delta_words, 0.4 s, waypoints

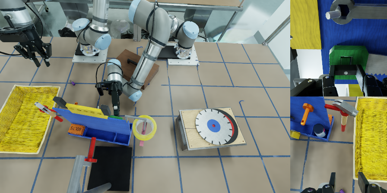R -445 499 435, 4 94 -34, -100 0 -10, 39. L -102 605 236, 14 1 -99, -2 100 1, 36. Camera 813, 5 87 49, 100 -5 0

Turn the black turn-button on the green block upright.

R right 0 tipaway 0 close 1 L down 1 tipnear 1 tipright 3 open 17
